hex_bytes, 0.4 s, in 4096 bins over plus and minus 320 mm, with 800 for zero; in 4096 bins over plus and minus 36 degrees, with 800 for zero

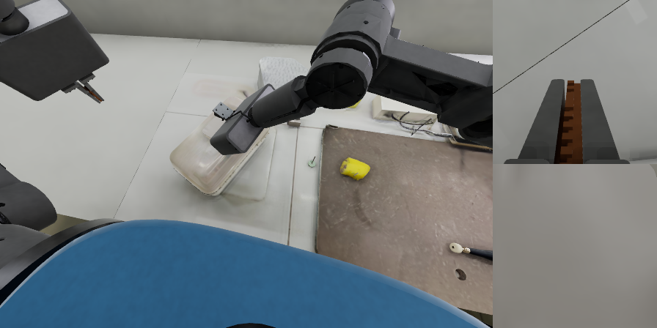R -75 344 248, -54 76 36, 56 0 83, 58. L -340 250 283, -19 96 18, 70 0 72, 0. Base. Head 14 66. Camera 486, -5 91 41, 100 6 0

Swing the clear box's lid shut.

80380180780180E804300800800800800800800FFF800800800800800
